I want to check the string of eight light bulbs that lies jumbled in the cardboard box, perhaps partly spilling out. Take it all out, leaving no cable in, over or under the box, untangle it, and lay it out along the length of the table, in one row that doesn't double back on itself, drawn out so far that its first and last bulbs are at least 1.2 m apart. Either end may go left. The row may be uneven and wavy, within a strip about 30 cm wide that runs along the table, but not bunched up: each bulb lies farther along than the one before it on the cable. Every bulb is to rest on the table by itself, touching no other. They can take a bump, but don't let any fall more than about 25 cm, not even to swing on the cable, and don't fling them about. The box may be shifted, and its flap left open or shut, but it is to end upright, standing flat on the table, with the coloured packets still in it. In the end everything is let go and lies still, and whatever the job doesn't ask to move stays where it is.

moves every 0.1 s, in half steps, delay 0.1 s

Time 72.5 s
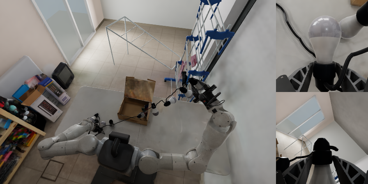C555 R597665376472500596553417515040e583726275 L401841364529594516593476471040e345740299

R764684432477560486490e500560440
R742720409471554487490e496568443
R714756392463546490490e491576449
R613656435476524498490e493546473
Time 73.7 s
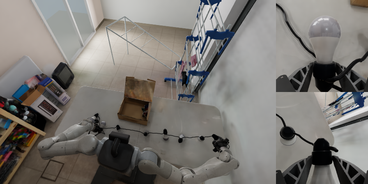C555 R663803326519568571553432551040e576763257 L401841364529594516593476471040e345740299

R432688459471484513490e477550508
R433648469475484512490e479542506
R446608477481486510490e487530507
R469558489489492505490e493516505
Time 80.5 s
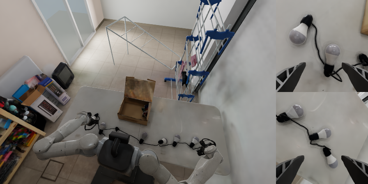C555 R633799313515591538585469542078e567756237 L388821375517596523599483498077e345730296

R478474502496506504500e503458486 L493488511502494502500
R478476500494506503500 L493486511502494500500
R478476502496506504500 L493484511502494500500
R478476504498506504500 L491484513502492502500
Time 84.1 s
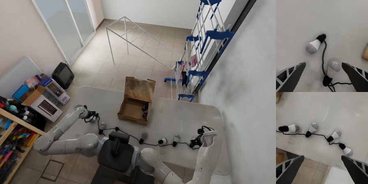C555 R610767316503597523599493516078e566715237 L381806388505596529596488525077e345730301

R490496495494502501500 L497494506
R488498499496502502500 L497494506
R490498499 L498494504
R490502501e493478505 L500496502
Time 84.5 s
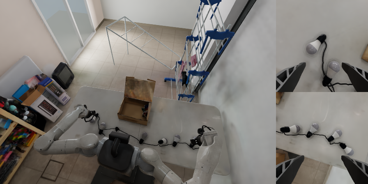C555 R609765316503597523599494514078e564710238 L380805388504596529596488526077e345730301

R490502501e493478507
R492504497
R492504499
R492504501
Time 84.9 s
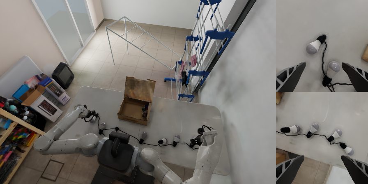C555 R609766316503597522599494514078e563708238 L380805388504596529596488526077e345730301

R494502501
R496500500
hold
hold
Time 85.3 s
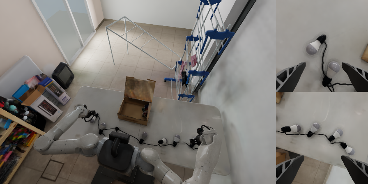C555 R608766316503598521599494514078e563708238 L380805388504596529596488526077e345730301

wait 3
L498502504502500502500e500498502
L493504513504500502500e499496506
L490510523506504503500e501492510
L480516536510504505500e500490516
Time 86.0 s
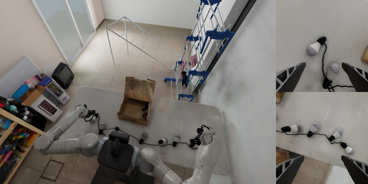C555 R608766316503598521599494514078e563708238 L379806391503595532596489525077e345729303

L478520544513508507500e502488520
L477524550513512507500e502488524
L477530550513516507500e503488528
L477536548513520509500e503490530
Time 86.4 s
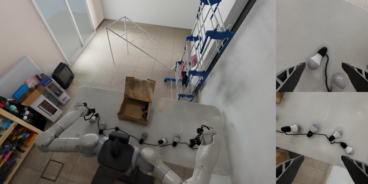C555 R608766316503598521599494514078e563708238 L375810402502590543599491514077e345727307

L482542542509524509500e505494533
L489548533507528507500e505498535
L492552523505532507500e505500531
L495558510501534508500e505504531
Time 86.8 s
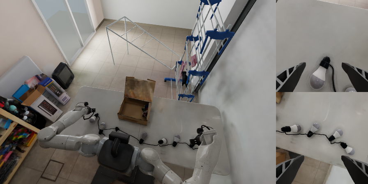C555 R608766316503598521599494514078e563708238 L373819410507587548600497492077e346726314

L498562498497534508500e503506528
L500564484493534505500e504508524
L498560476492532503500e502510520
L497554472492528503500e502510516
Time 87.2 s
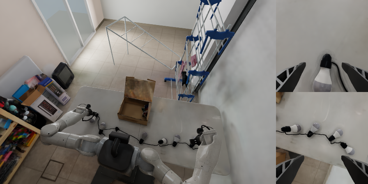C555 R608766316503598521599494514078e563708238 L374831408515589543594500466077e347727319

L495546471492522503500e503508514
L494536475492516503500e501506510
L496522483494510501500e501506506
L497510492e500502502
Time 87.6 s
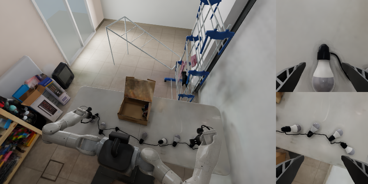C555 R608766316503598521599494514078e563708238 L374838403519591536589499454077e347729321

L496504498
hold
hold
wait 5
L502512502500500500484
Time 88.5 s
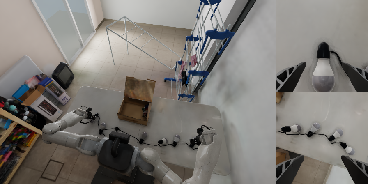C555 R608766316503598521599494514078e563708238 L374838403519591536589499454077e347730321

L505524507500500500485
L503528506500500500492
L501524506
L501520506
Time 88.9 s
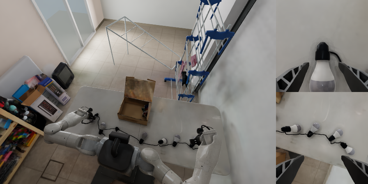C555 R608766316503598521599494514078e563708238 L375843404520591536589499454063e347734322

L501518506
L499514506
L499512506
L501512506
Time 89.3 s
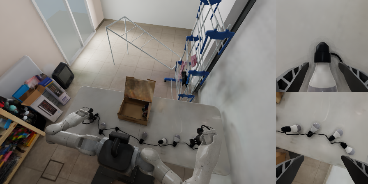C555 R608766316503598521599494514078e563708238 L375847405520591535589499454063e347738323

L501512506
L501512506
L499510506
L499508506
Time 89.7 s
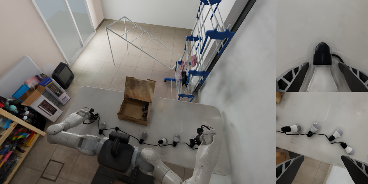C555 R608766316503598521599494514078e563708238 L376850406520591535589499454063e347741324

L499506506
L501506506
L501506508
L501506506
